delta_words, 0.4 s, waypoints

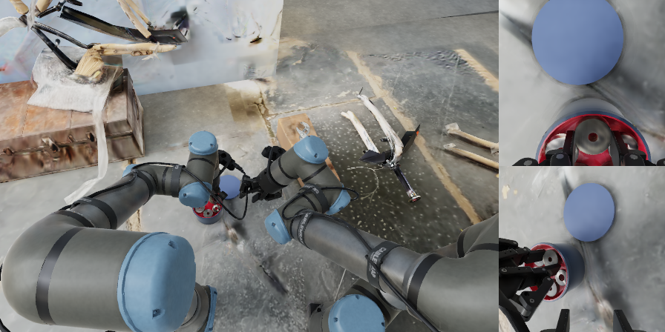R 8 829 442, -50 87 5, 86 50 -7, 42. L -118 913 481, 0 100 0, 78 0 -63, 34. Camera 987, 1 83 56, 100 -1 0

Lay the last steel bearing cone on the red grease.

R right 0 tipaway 0 close 1 L down 4 near 1 tipaway 0 close 14
